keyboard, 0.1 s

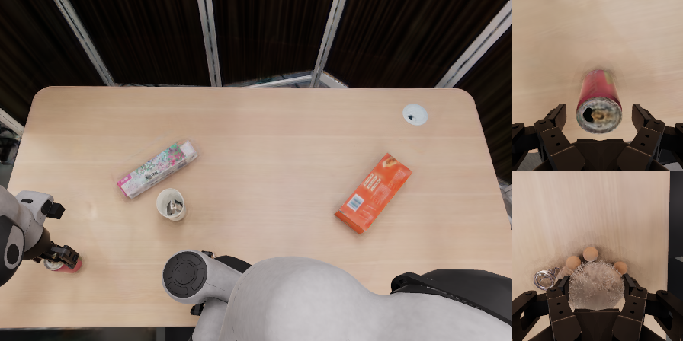R -111 859 40, -3 100 0, -12 0 -99, 57. L -459 809 90, -3 98 -21, 99 0 -16, 76. Camera 890, 1 93 37, 100 -2 0

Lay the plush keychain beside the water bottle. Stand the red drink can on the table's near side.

R> r10 w1 x22 L> f3
